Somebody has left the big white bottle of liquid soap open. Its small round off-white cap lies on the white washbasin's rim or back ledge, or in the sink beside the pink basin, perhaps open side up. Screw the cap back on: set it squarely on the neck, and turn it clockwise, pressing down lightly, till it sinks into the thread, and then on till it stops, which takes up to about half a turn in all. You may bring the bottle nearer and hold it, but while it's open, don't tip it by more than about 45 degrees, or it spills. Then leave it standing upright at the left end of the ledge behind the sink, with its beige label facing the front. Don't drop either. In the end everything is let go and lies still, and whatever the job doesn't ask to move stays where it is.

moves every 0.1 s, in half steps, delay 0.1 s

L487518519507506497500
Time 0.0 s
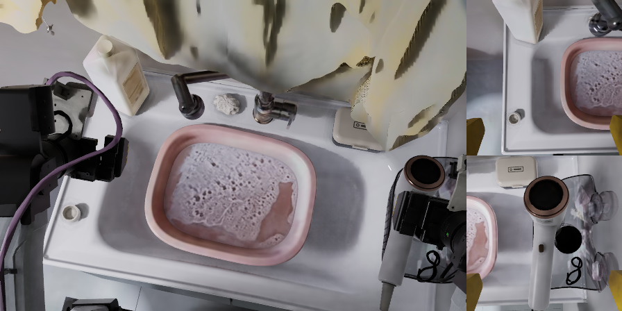C572 R577690291509589544598501479094 L440688316508586551598502482094

L473538538515510493500
L465550553522514490500
L471542566532520488500
L475528575539526489500
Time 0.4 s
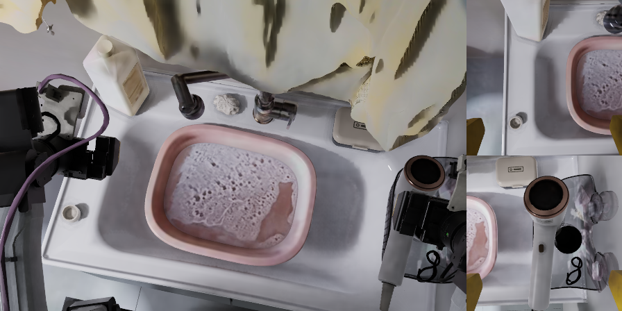C572 R577690291509589544598501479094 L435698320510586551598499482094

L477522581543528489500
L478520582546528490500
L478528582544528491500
L479530580542526490500
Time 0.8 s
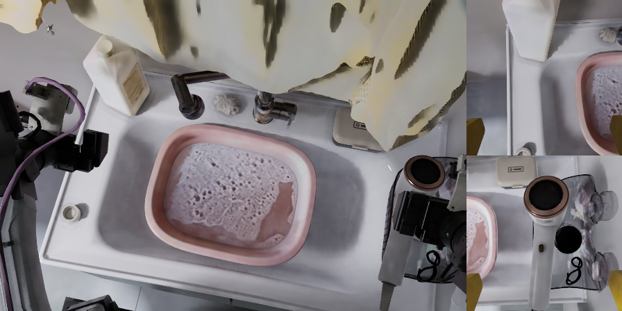C572 R577690291509589544598501479094 L429706329519577561597496474094

L486532581540526491500
L491532583542526492500
L496528579541524493500
L503530580541524493500
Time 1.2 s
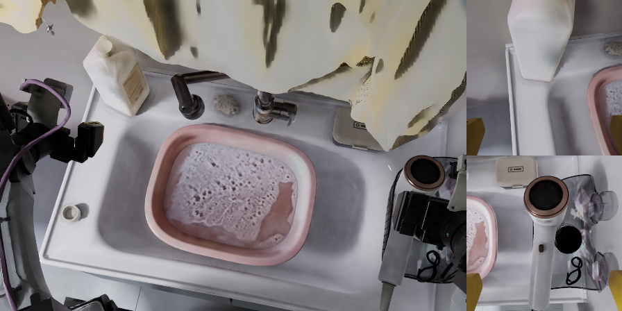C572 R577690291509589544598501479094 L425716339529567568594495466094

L509526577539522493500
L513524573536520492500
L513508553529516496500
L513502547526514495500
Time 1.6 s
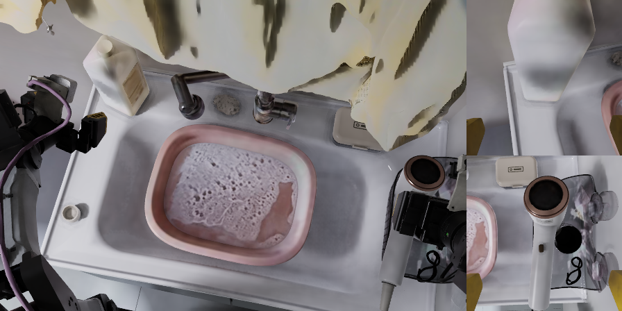C572 R577690291509589544598501479094 L425725348536557574591496459094

L516498541524514496500
L517508538521514493500
L520516530515512493500
L519512527512510492500
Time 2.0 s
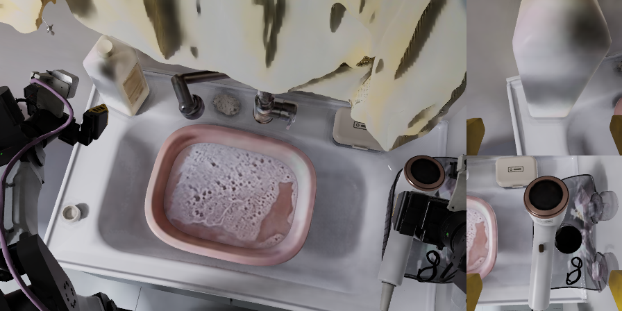C572 R577690291509589544598501479094 L425727354539550577589500455094

L519504522513510494500
L518502520512510492500
L517506519510508493500
L518510516508508494500
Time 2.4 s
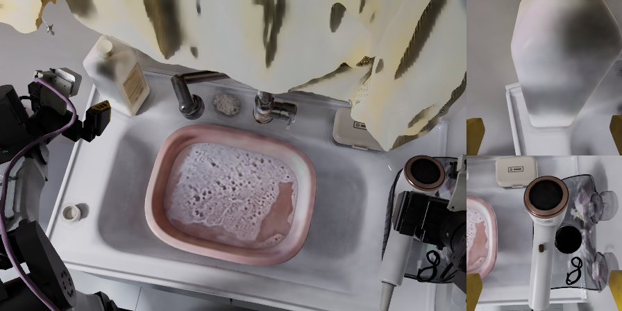C572 R577690291509589544598501479094 L425729357541547578588501453094

L517510514506508495500
L516504510506508493500
L514500507504506494500
L514498502504506494500
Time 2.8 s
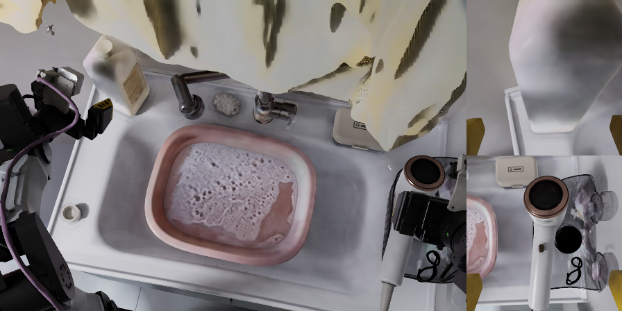C572 R577690291509589544598501479094 L426731359542545579588501452094

L513498501502506495500
L513500501502506495500
L513500501500506496500
L512502501500506496500
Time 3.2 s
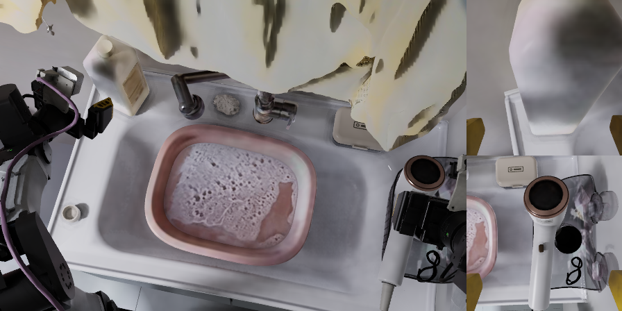C572 R577690291509589544598501479094 L426730359543544579588501452094

L509504500
hold
hold
hold
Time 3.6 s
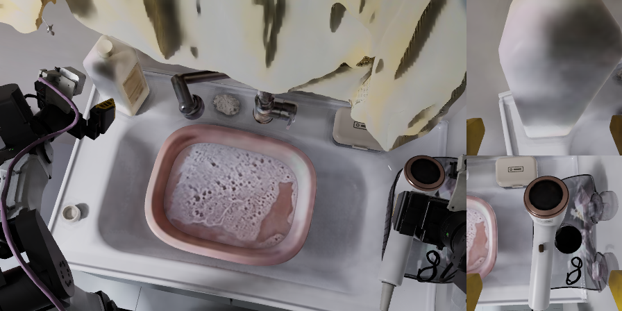C572 R577690291509589544598501479094 L428731359546543578586499450094

hold
hold
L510500507504496500500
L519502513508494499500
L526506519510492498500
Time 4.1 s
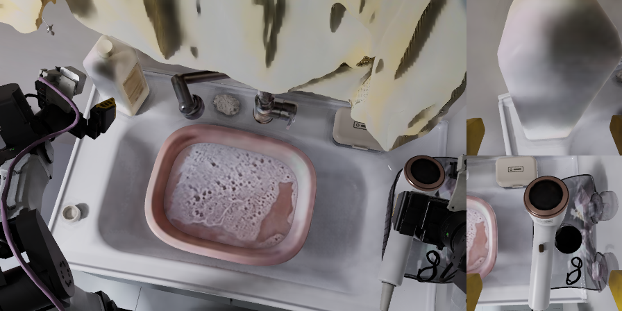C572 R577690291509589544598501479094 L429730360546542578586499449094

L520506526510490498500
L510502537511490500500
L504502542509490500500
L503504545509490500500
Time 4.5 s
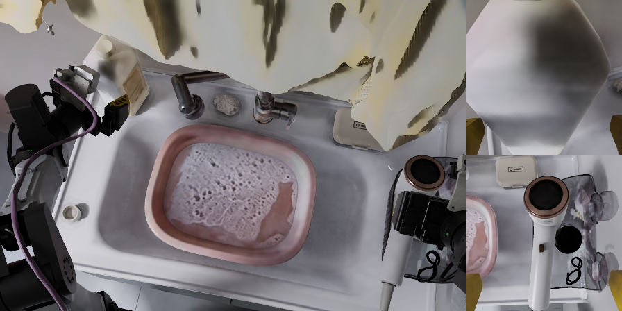C572 R577690291509589544598501479094 L435732363547538580586499449094

L508500547508492499500
L512494550509494500500
L512488551511494500500
L507484539509494500500
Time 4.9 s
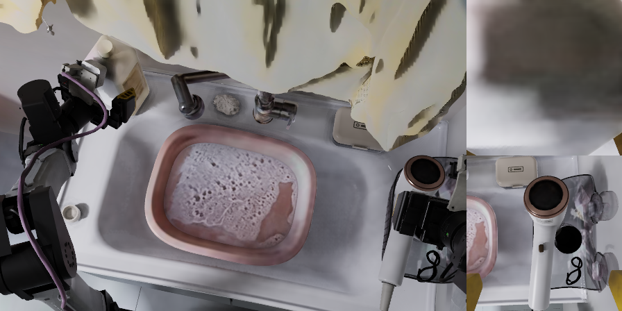C572 R577690291509589544598501479094 L437735368547536581587498451094

L499484527507494501500
L495482518505494502460
L493484514506496504460
L497484512505498502460
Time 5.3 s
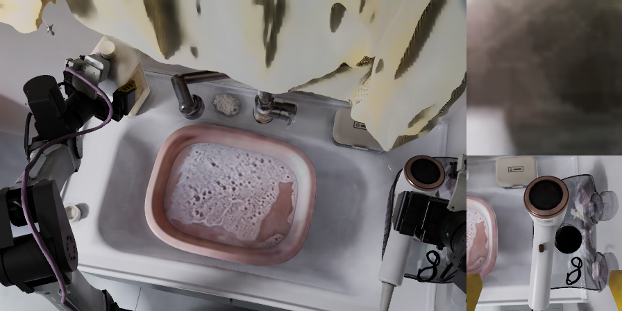C572 R577690291509589544598501479094 L438735371545535582588499452082

L497484512505498502460
L497484512505498502460
L498486510505498502490
L498486510506500504490
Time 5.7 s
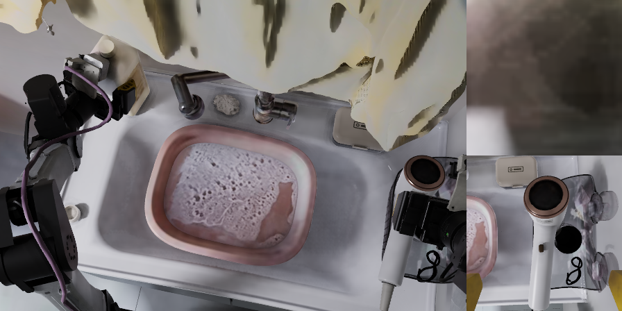C572 R577690291509589544598501479094 L438735371545535582588497453082

L497462503506500504490
L496440500506502504490
L495432494506510504490
L492422488508518503490
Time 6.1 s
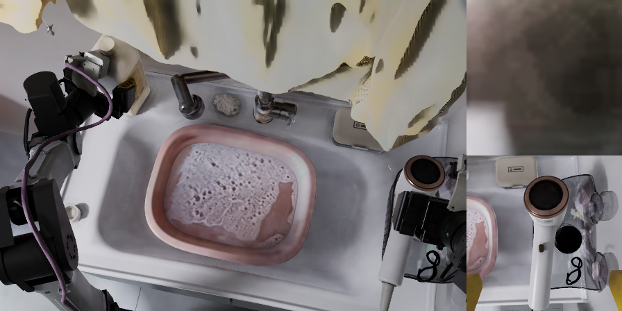C572 R577690291509589544598501479094 L438735372545537581588497453082

L490424483512534501490
L491426480515546500490
L489428481519556498490
L495430485523562498490
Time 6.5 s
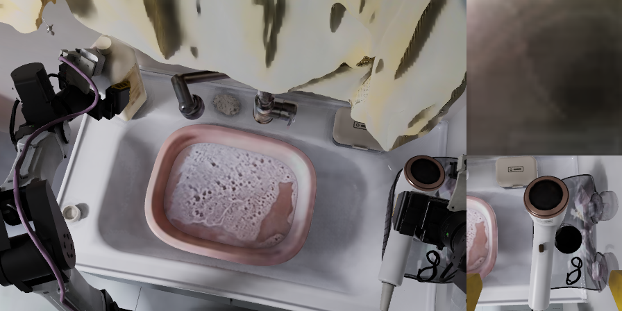C572 R577690291509589544598501479094 L435734370552543574583494445082

L503432483526564495490
L509432476527564492490
L513432470525560487490
L514430467523558483490
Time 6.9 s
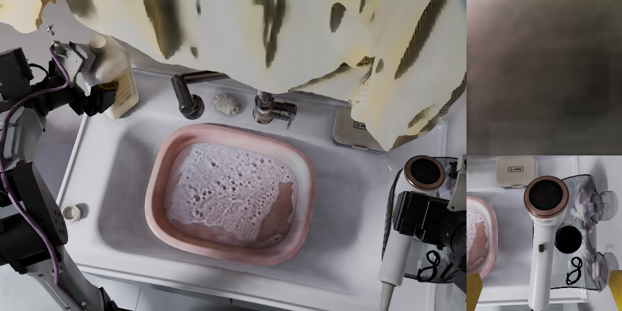C572 R577690291509589544598501479094 L432734371566545561569496428082

L514430463520552482490
L511430462521546478490
L511430462520534476490
L510430465517522475490
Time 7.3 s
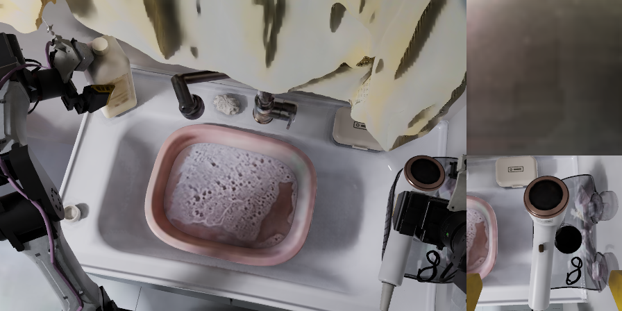C572 R577690291509589544598501479094 L432734370577545545551498414082

L510430469514512474490
L509430476512508473490
L509430481511506471490
L510428482509504472490
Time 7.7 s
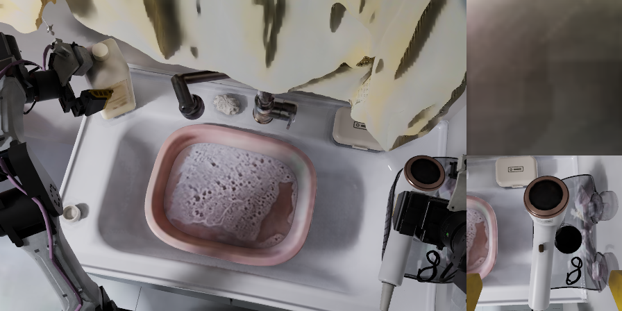C572 R577690291509589544598501479094 L432734368579545541546501411081

L509430487511504471490
L514432492512504473490
L518434496514504474490
L519440498513504476490
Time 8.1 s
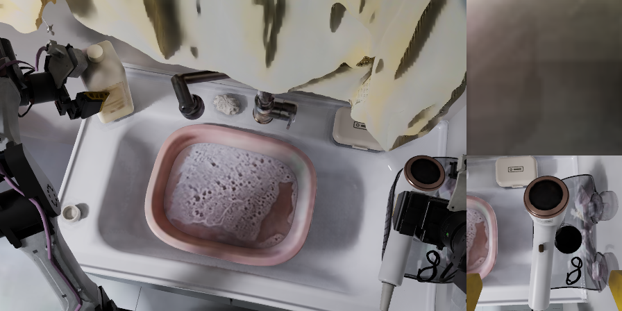C572 R577690291509589544598501479094 L430733367580544541547498411081

L519446498512504479490
L517452499512504483490
L514458498511504486490
L513466499508502490490
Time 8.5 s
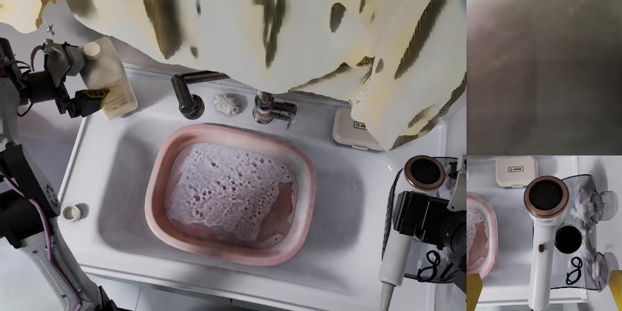C572 R577690291509589544598501479094 L431729367583538542546498411081

L508478499505502491490
L504492500
L502506499
L500510500
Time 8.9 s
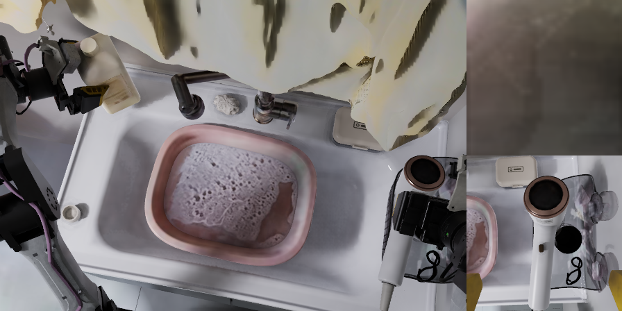C572 R577690291509589544598501479094 L433725367584533543545500411081

L500510500
L500510500
L500510500
L500510500
L500510500
L500510500
L500510500
L500520500
L498530501
L498540501
L500546500
L500546500
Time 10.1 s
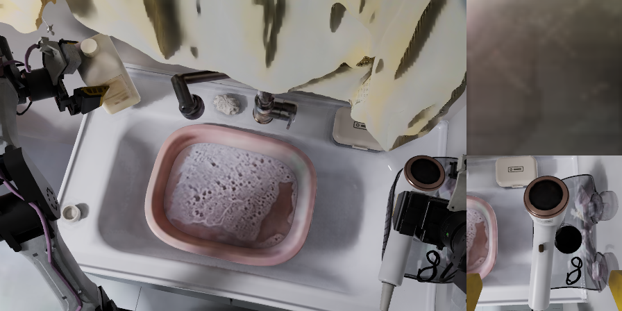C572 R577690291509589544598501479094 L433726366584533543545501411081

L501546502
L499544503
L499540503
L499542503
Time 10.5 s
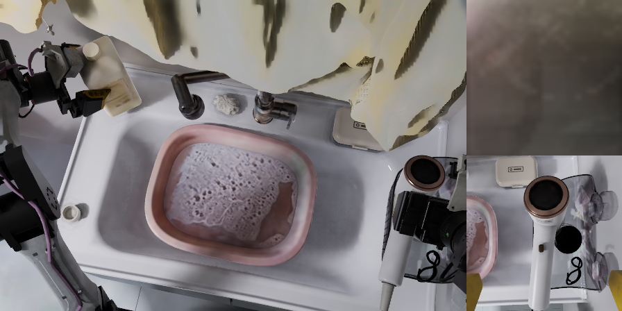C572 R577690291509589544598501479094 L433728366584533543545501411081

L500542500
L500538500
L500536500
L500530500
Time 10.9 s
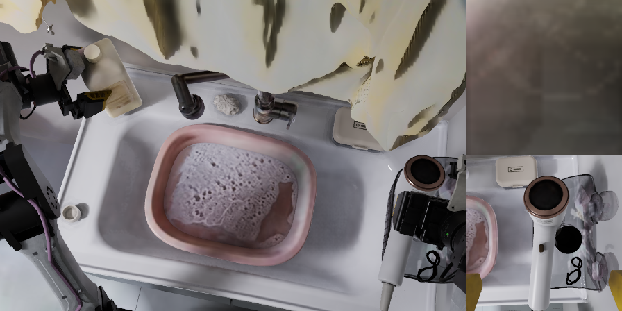C572 R577690291509589544598501479094 L433730367584533543545501411081

L500528500
L500528500
L499528498
L499526498
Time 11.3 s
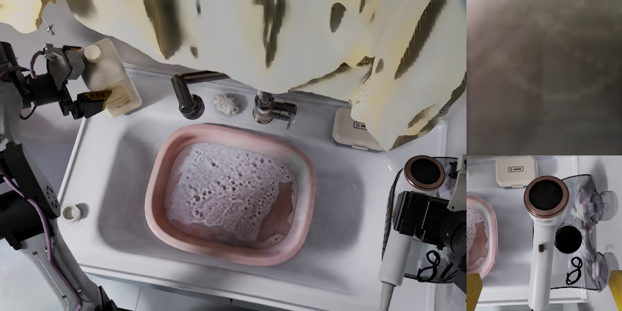C572 R577690291509589544598501479094 L432731367584533543545501411081

L501518497
L500506500
hold
L499496503
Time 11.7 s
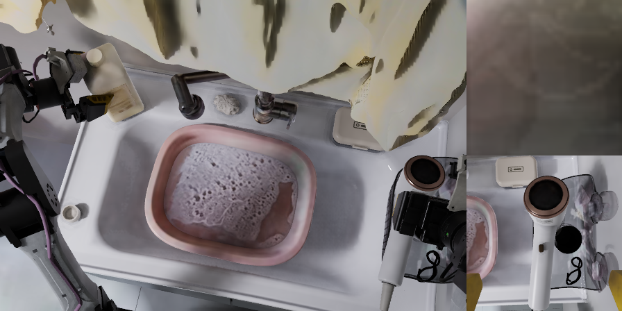C572 R577690291509589544598501479094 L433735366585533542545498411081

L501496502
L500496500
L498496501
L498496501
L500496500
L500496500
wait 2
L500500500
L500504500
L500504500
L500504500
L500504500501500502514
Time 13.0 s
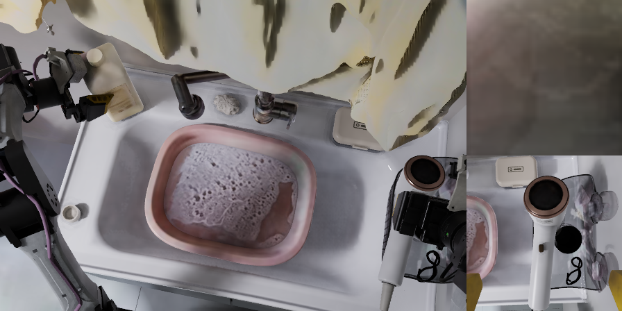C572 R577690291509589544598501479094 L433735366585533542545499411081

L500504500501500502514
L500504500501500502513
L495524498494496511500
L491540495488496517500
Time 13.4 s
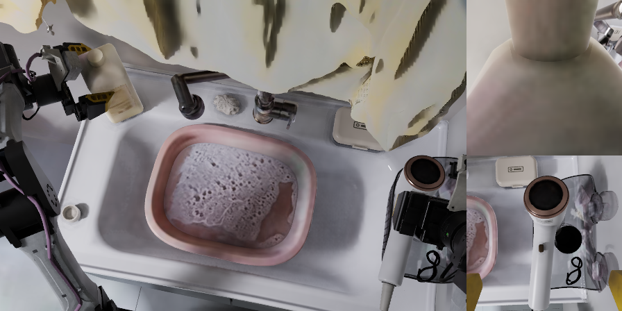C572 R577690291509589544598501479094 L434729367587523543544502410093

L491544495486496517500
L471544485483496516500
L449542475483496516500
L433536469486496517500
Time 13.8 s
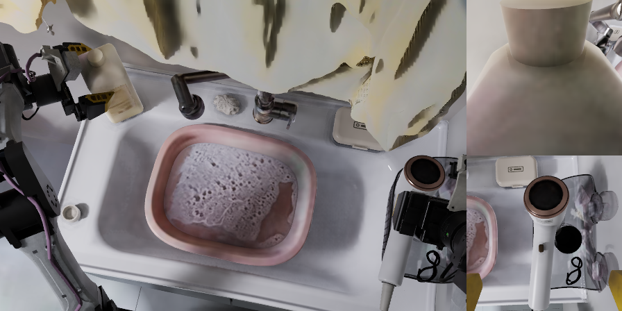C572 R577690291509589544598501479094 L433729367587524543543502410093

L423540465487496515500
L440560455480500520500
L461572447475506522500
L484580439472512535500
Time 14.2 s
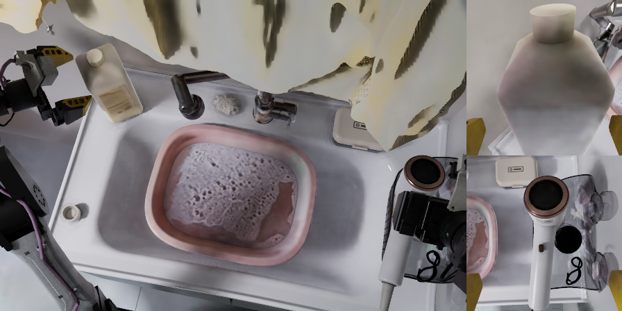C572 R577690291509589544598501479094 L423726363584527546547506412093

L496584434471516544500
L503590424468516552460
L502584413469516558460
L498570413473518563475
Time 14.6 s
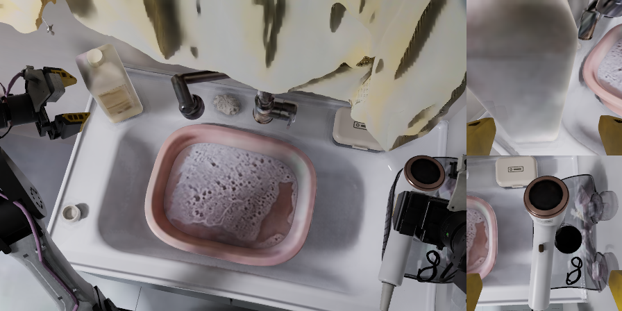C572 R577690291509589544598501479094 L422735354582542539542503409066

L491564418477518565500
L487570418475518566500
L481576414473516567500
L472574414474516569500
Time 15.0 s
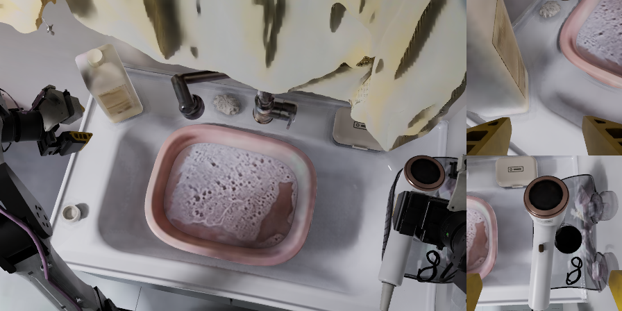C572 R577690291509589544598501479094 L424739343572563530535505406053

L465570413476516568500
L459566413476514568500
L455564411476514568500
L450560409476512568500
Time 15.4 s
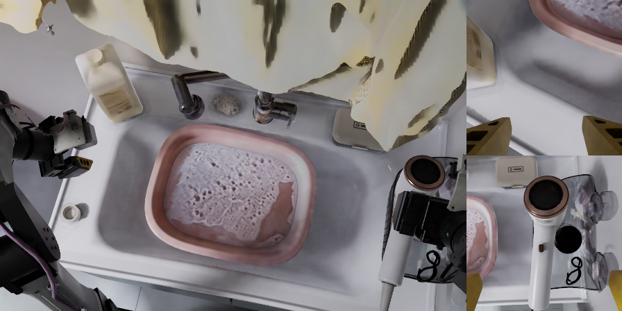C572 R577690291509589544598501479094 L423746330555581521527506404053

L445556408477512570500
L443550414478512567500
L444544424478510563500
L444538435479508556500
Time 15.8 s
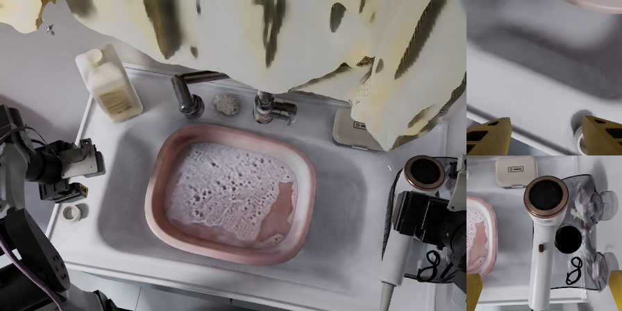C572 R577690291509589544598501479094 L420751318534593513521506402053

L453530453482506543500
L457524458484504538500
L460522461484504533500
L463520457484504532500
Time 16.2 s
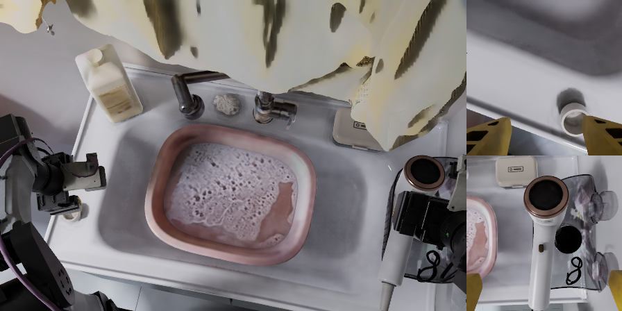C572 R577690291509589544598501479094 L416753313520597509519506402053

L467518460484504532500
L467518462485504529500
L470518463485504529500
L467516462485504529500
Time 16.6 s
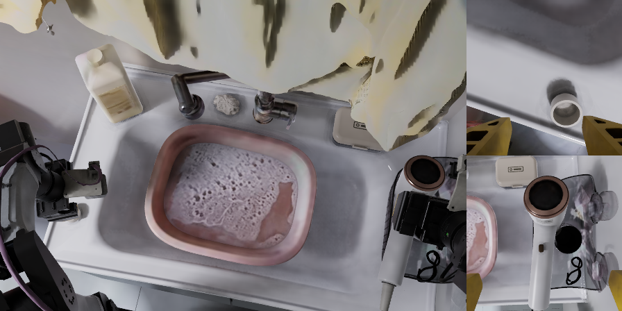C572 R577690291509589544598501479094 L414754309513599507518505402053

L468516464486504526500
L472514471487502524500
L474512477487502519500
L476512480486502517500
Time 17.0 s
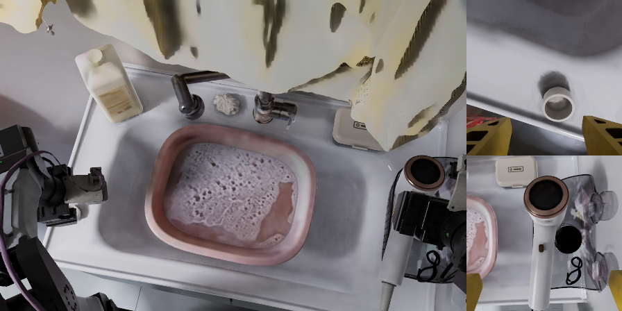C572 R577690291509589544598501479094 L413755307508599506517505402053

L478512479486502517500
L478510479488502517500
L479510479488502517500
L480510480489502514500
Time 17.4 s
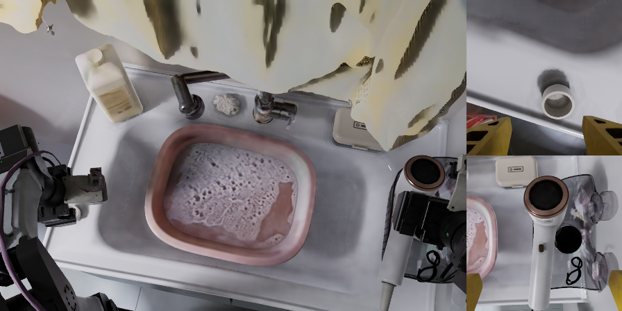C572 R577690291509589544598501479094 L413755307506600505516504401053

L484508485490502511500
L489506490493500508500
L494506492494500505500
L498504495
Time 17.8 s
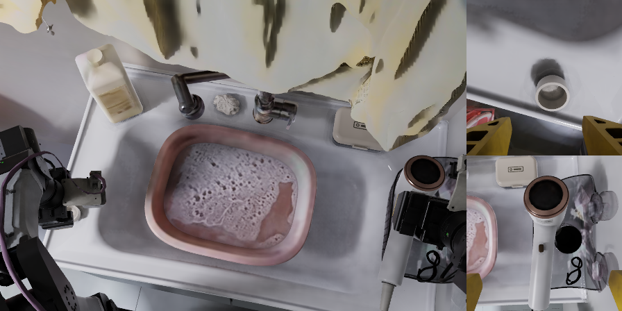C572 R577690291509589544598501479094 L411756305501600502515502401053

L500504496
L503504497
L504502498
hold
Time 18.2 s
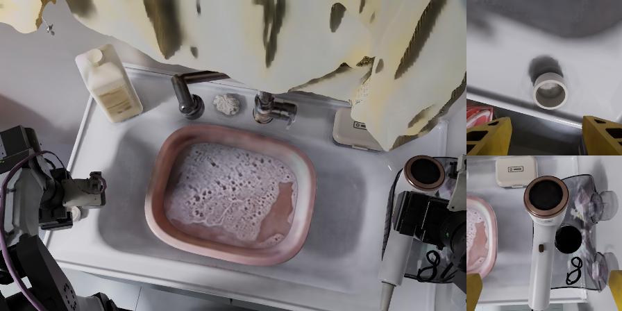C572 R577690291509589544598501479094 L410756305500600501515501401053

hold
hold
hold
hold
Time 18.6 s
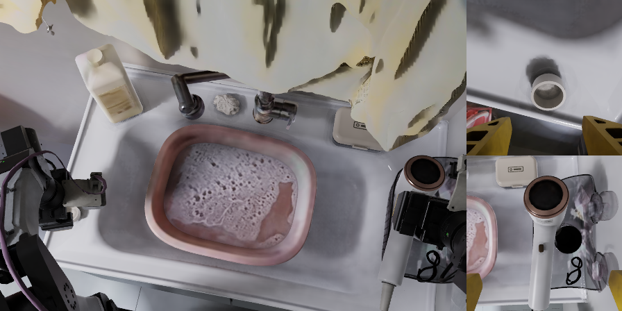C572 R577690291509589544598501479094 L410756304500600500515500401053

L497524499
L497550497
L496568495503500501500
L494568501
L490554511509500505500
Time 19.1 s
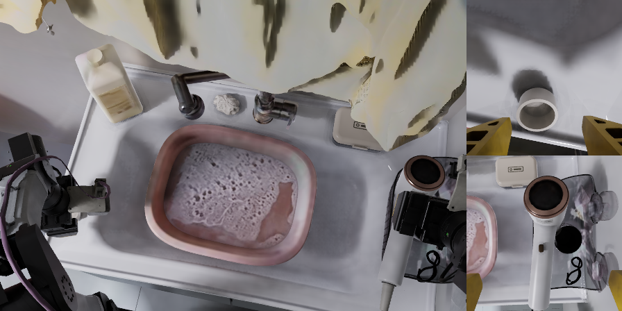C572 R577690291509589544598501479094 L412764301502600496515496401053

L487542519511500506500
L487538515509500505500
L490536511506500504500
L493532499
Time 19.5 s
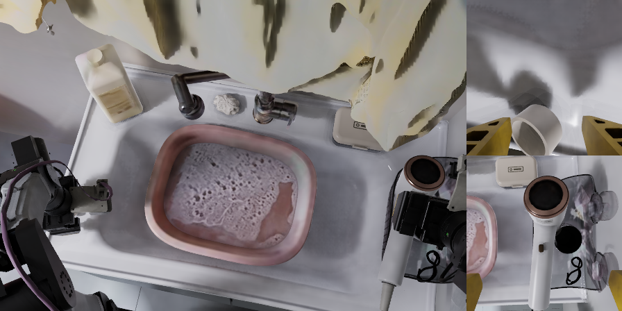C572 R577690291509589544598501479094 L411768303501600500515500401052

L492510501
L488500508506500504460
L488500508506500504460
L489500505504500505465
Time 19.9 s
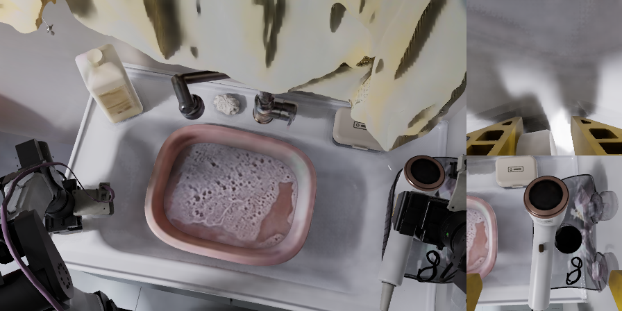C572 R577690291509589544598501479094 L411770303501600499515499401027

L492500501503500503482
L494500501502500504482
L494500501502500504482
L494500501
L495500502
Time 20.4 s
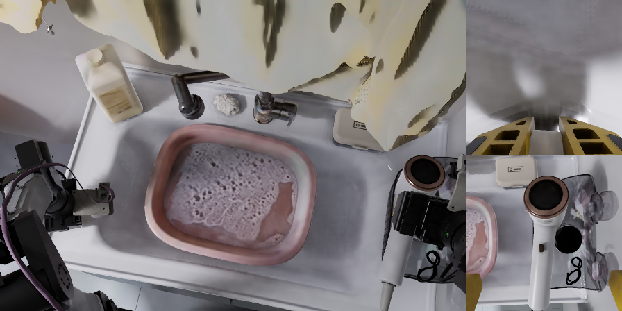C572 R577690291509589544598501479094 L411770303501600500514500401018

L495500502
L495500502
L499470503502500499490
L503440503505500498490
L507428506506500495490
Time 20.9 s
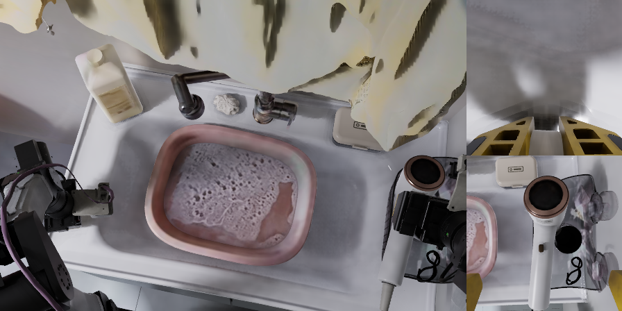C572 R577690291509589544598501479094 L410770303500600501515501401018

L530426513516506486490
L552440514520510476490
L577456509526514464490
L590464510531516457490
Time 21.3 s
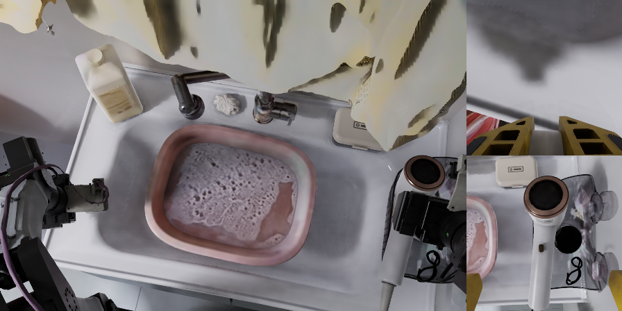C572 R577690291509589544598501479094 L411760305501599510514510401018

R478502495508488507462 L598468508534520454490
R455502488516476517462 L600464516538522454490
R433502484521464523479 L598458522543524454490
R425492484529456526500 L596454522545524453490
